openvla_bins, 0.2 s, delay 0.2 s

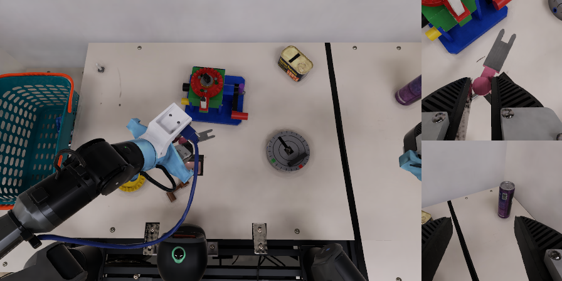R 397 -4 411, 40 -69 60, 90 41 -14, 68. L -69 4 571, 34 -14 93, 72 67 -16, 20. Camera 685, -1 -29 -96

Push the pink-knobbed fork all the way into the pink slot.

128 128 128 128 128 128 189 116 118 131 129 133 139 0
